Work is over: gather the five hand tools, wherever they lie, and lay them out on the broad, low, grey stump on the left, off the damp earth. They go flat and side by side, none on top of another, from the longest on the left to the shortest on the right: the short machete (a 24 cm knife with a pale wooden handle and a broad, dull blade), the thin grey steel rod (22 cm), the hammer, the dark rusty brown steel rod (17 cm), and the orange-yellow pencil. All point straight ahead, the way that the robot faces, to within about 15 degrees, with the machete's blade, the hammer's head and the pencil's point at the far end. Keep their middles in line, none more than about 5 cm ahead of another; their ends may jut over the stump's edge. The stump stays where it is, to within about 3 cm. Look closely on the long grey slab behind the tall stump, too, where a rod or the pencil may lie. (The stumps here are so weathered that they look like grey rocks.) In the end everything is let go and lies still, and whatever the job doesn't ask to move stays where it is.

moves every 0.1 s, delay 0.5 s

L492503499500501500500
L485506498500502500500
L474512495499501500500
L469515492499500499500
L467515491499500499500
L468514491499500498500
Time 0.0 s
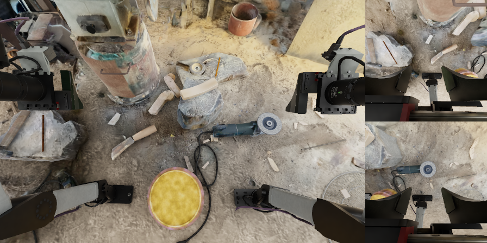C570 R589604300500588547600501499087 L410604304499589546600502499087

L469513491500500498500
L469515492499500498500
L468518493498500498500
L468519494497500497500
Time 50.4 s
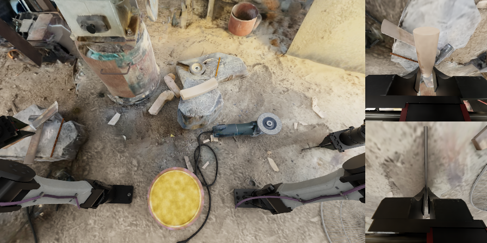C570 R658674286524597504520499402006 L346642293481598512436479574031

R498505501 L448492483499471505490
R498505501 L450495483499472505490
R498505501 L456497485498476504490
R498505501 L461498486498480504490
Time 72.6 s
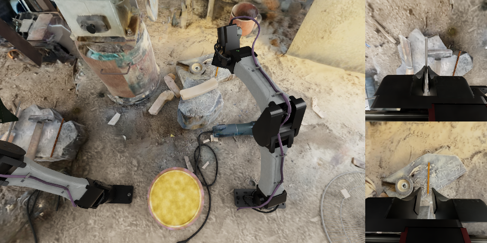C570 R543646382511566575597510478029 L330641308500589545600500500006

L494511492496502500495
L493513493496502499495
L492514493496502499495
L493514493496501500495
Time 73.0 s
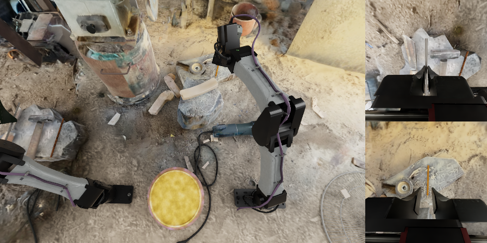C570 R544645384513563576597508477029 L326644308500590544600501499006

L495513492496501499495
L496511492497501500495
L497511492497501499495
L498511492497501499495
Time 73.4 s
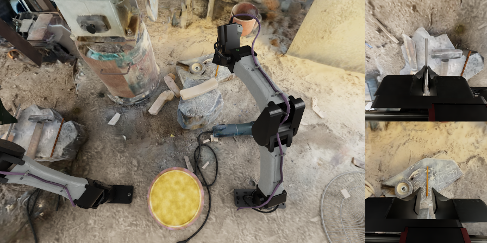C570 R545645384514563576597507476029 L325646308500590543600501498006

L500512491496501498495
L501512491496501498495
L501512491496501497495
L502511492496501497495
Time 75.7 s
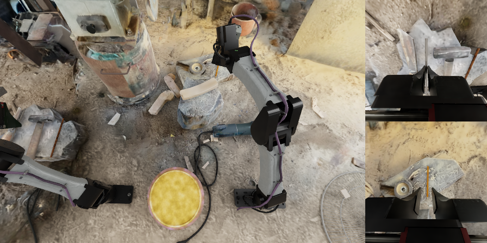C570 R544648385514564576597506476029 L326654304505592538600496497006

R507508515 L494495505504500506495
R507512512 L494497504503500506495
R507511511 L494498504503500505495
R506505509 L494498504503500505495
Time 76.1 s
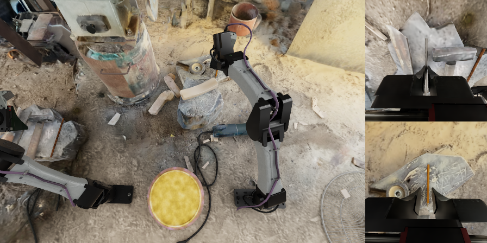C570 R544657389515565575597506476029 L326658304506592538600495497006

R506502509 L494498504503500505495
R506500509 L494498504503500504495
R506501509 L494499504502500504515
R507505508 L494498504502500504515
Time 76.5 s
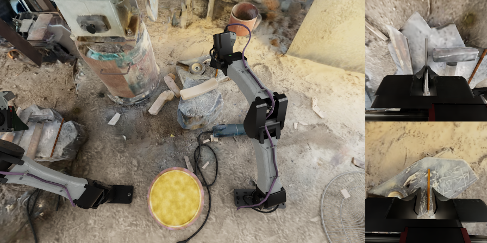C570 R545661392515564575597506475029 L326658304505592538600496497006

R507506508 L494499504502500504513
R506506508 L494499504502500504500
R506506506500499500494 L494499504502500504500
R506506503500499500494 L494499503501500503500
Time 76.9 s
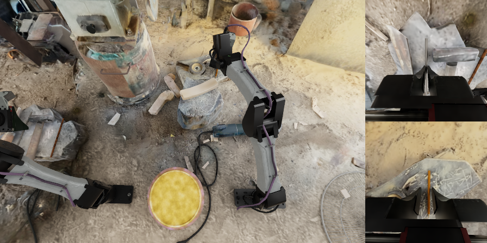C570 R545661394515564576597507476029 L326658304504592539600497497007

R506506502499499500489 L494499503
R506506501499499500493 L496499502
R506506501499499500489
R505506501499499500493
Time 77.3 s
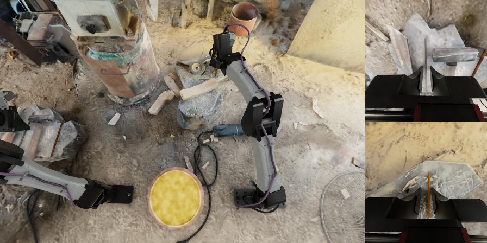C570 R545662395515562577597507476028 L326658304503592540600498497019

R504506501499499499492
R502506500
R500506499499500499491
R499506498498500500493
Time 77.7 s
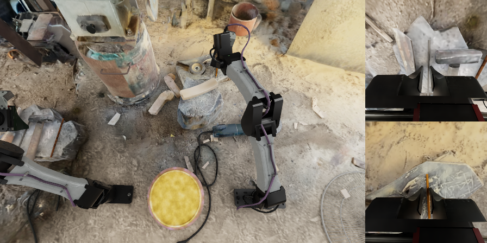C570 R545662396514562577597508476015 L324658305500591541600501497020

R499506498498500500494
R500505498498500500495
R499505498499500500495
R500505498
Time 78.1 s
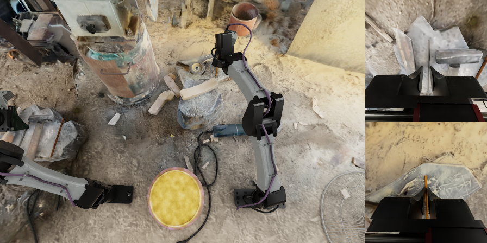C570 R547662397514562577597507477006 L324658305500591541600501497020

R500505498
R499505498
R500505498
R500505498
R499505498
R500505497
R500505497
R500505496
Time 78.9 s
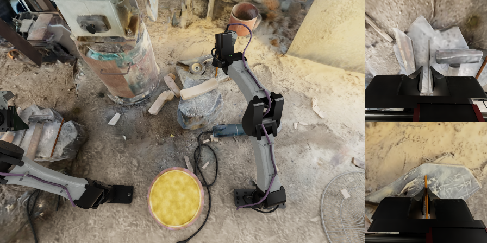C570 R547662397514562577597507477006 L324658305500591541600501497020

R500505496497500500495
R500505496497500500495
R500500490496500499495 L504493498499500498500
R499495486496500499495 L508486496498500497500
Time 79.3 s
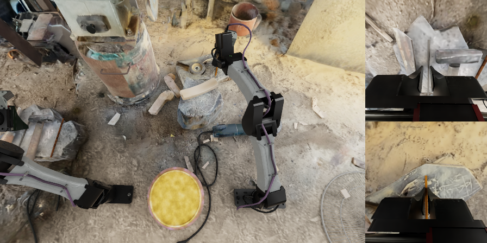C570 R546662397514561578597508477006 L324658305500591541600501497020

R499483476494496503495 L508469501503504501500
R501470469492493508495 L508456505508507505500
R504451461491491514495 L521444505513511508500
R508432459492489519495 L535428505518514511500
R508433470496493516495 L533435504516512509500
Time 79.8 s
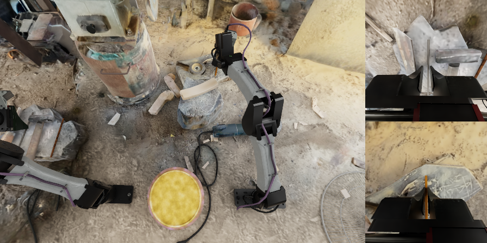C570 R546662397514560578597508477006 L324656305501592540600500497020

R505418474501493519495 L539438505518514510500
R498426485505495515495 L529465507513511506500
R496415479505493518495 L540467505514513505500
R497424486507495514495 L528472508513510505500
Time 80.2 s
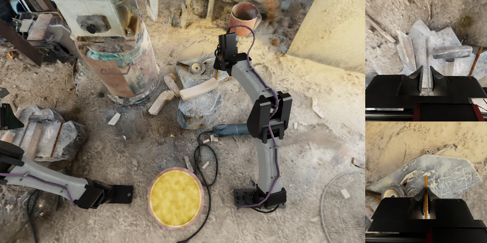C570 R547661387502572569598513483006 L328647304501590544599504491020

R499413481507495518495 L537461507517513508500
R499418489509497514495 L526465508515510508500
R497424494511498511495 L519474508512508506500
R497413489511496514495 L525468509515511508500
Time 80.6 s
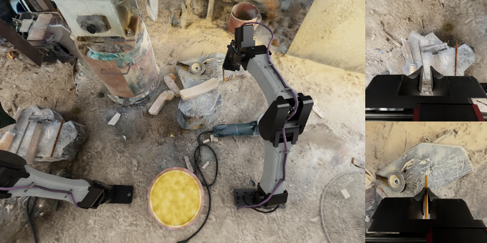C570 R550653379489577563596525486006 L337634304499585553598512482020

R496419490511496512495 L522476508512509506500
R499423494512498510495 L520477507511508506500
R498417490512498512495 L522472507513508508500
R496424491512498510495 L518480506511507506500
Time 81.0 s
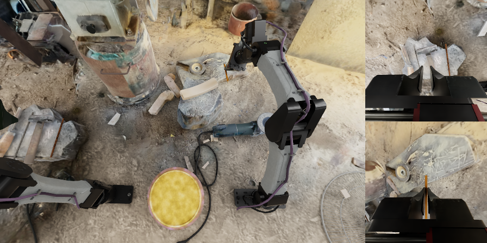C570 R551647375479578558593535487006 L345626303500580560595519476020

R497428494513499508495 L515483506510506505500
R497420489513498511495 L519477507512508506500
R497425491512498510495 L517481507511507505500
R499429493513499508495 L515482506510506505500
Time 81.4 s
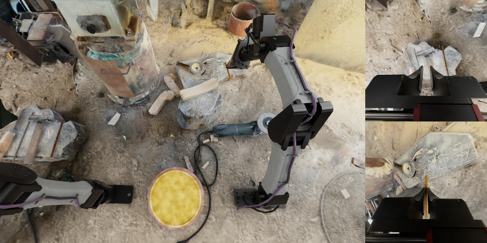C570 R551641372470578556590542489006 L349622303501577564593523471020

R499426491513498509495 L517479507511506506500
R494419483512496513495 L525477506513509507500
R495423485512497512495 L523479506512508506500
R496426489513498509495 L517480506511507506500
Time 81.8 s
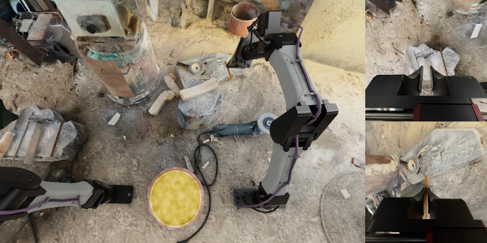C570 R550636369464576554587549490006 L353620303502574567591526468020

R493421484513497512495 L519479507513508507500
R494427487512497510495 L517485507511507505500
R494425484512497511495 L520482506511508506500
R490419479512496514495 L527475507515510508500
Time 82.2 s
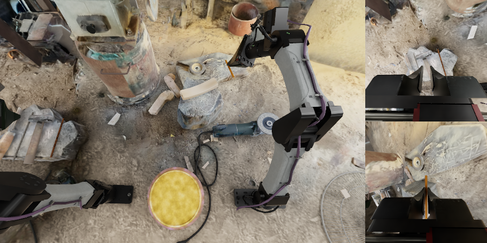C570 R550631367457573552583555491006 L358617303503571570589530466020

R490427480512497512495 L524479506513509507500
R486422475512496515495 L532476505516511508500
R489430479512497512495 L523479506514509507500
R492438483511497509495 L519485506511508505500
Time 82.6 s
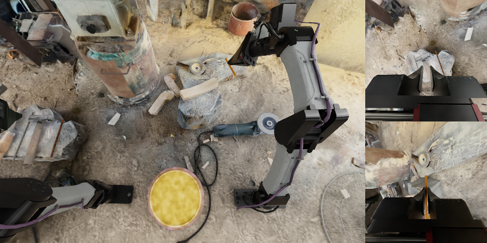C570 R548625365450570551579561493006 L361615303503568573587534464020

R488440481511496512495 L524481506514510507500
R481438475510495515495 L535479506517514509500
R473435469510493519495 L547475504520516511500
R478434477513495515495 L537475505518514510500
